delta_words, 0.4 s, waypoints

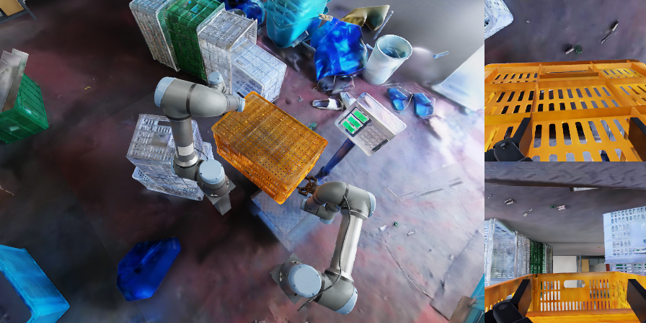R 391 1511 535, -69 38 61, -67 -1 -75, 88. L -81 1244 907, 20 98 -3, 66 -12 74, 87. Camera 1814, 0 91 41, 100 0 0

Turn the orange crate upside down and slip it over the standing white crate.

R left 38 up 35 away 56 tipaway 1 ccw 4 L left 34 up 31 away 57 ccw 3 close 1
